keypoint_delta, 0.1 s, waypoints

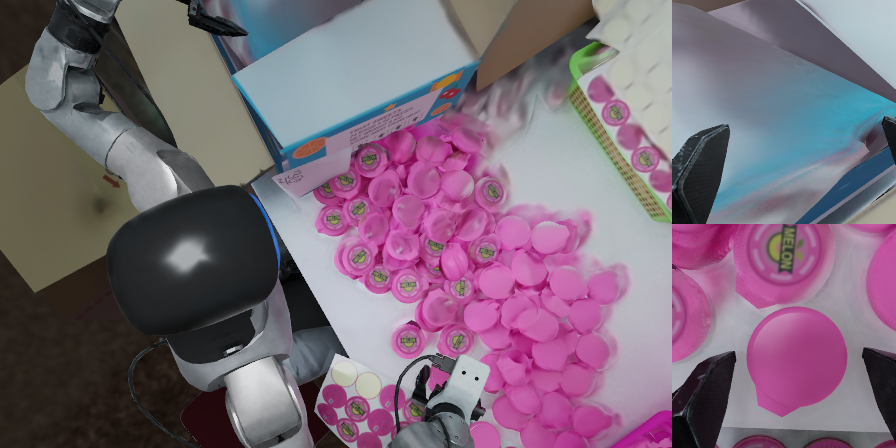R 179 918 -93, 20 89 42, 90 0 -43, 69. L -129 699 429, 79 61 -6, -5 -3 -100, 82. Camera 938, 0 99 17, 100 0 0

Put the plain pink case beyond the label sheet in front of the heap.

R499502502502499498494501501
